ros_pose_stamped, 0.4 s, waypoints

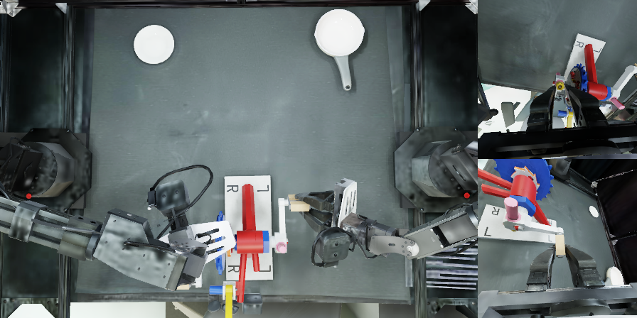R -70 -122 142, 27 77 -58, 90 1 43, 16. L -142 82 178, 0 -1 -100, 31 -95 1, 18. Camera -21 -3 832, 6 1 -100, 0 -100 -1
right_pose: {position: {x: -0.0698, y: -0.1217, z: 0.1419}, orientation: {x: -0.557, y: -0.693, z: -0.432, w: 0.151}}
right_gripper: {position: 0.0159}
left_pose: {position: {x: -0.1425, y: 0.0819, z: 0.1778}, orientation: {x: 0.987, y: 0.158, z: 0.000, w: 0.007}}
left_gripper: {position: 0.0176}

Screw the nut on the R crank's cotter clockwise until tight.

right_pose: {position: {x: -0.0699, y: -0.1217, z: 0.1420}, orientation: {x: -0.557, y: -0.693, z: -0.432, w: 0.151}}
right_gripper: {position: 0.0148}
left_pose: {position: {x: -0.1436, y: 0.0825, z: 0.1776}, orientation: {x: 1.000, y: -0.029, z: -0.001, w: 0.006}}
left_gripper: {position: 0.0000}
